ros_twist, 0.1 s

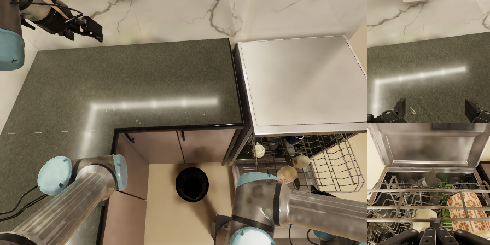R 339 -646 626, 69 25 -68, -34 94 0, 0. L 383 302 1280, 45 10 -89, 19 -98 -1, 88. Camera 33 -155 1662, 40 21 -89, 33 -94 -7

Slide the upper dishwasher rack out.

right_twist: {linear: {x: -0.052, y: -0.020, z: 0.000}, angular: {x: 0.00, y: 0.00, z: 0.00}}
right_gripper: {position: 0.000}
left_twist: {linear: {x: 0.000, y: 0.000, z: 0.000}, angular: {x: 0.00, y: 0.00, z: 0.00}}
left_gripper: {position: 0.088}
